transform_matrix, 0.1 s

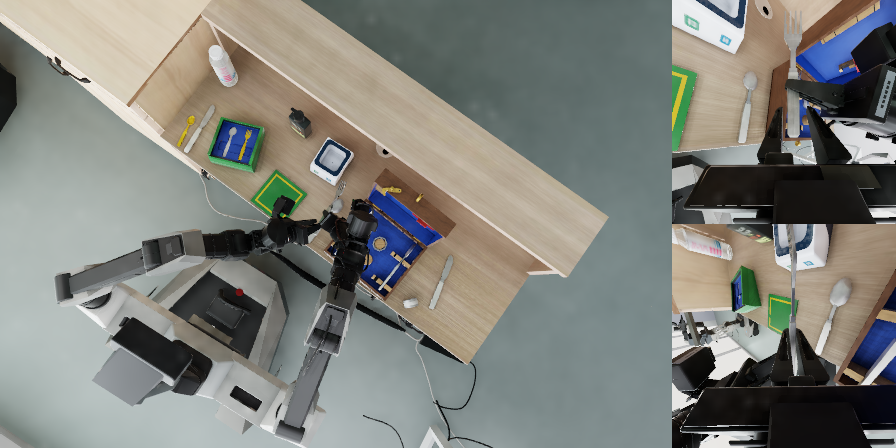R 508 -124 136, 33 67 -67, 3 -71 -70, 7. L 469 -114 145, 72 -49 -48, -1 -71 71, 30. Camera 355 -239 1499, 10 6 -99, 51 -86 0
right matrix: 0.943 0.033 0.331 0.508 -0.210 -0.713 0.669 -0.124 0.258 -0.700 -0.666 0.136; gripper: 0.007
left matrix: 0.691 -0.008 0.723 0.469 0.507 -0.708 -0.492 -0.114 0.516 0.706 -0.485 0.145; gripper: 0.030

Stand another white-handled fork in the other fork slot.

right matrix: 0.943 0.033 0.331 0.508 -0.210 -0.713 0.669 -0.124 0.258 -0.700 -0.665 0.136; gripper: 0.000
left matrix: 0.693 -0.007 0.721 0.453 0.504 -0.710 -0.492 -0.104 0.515 0.705 -0.489 0.159; gripper: 0.031
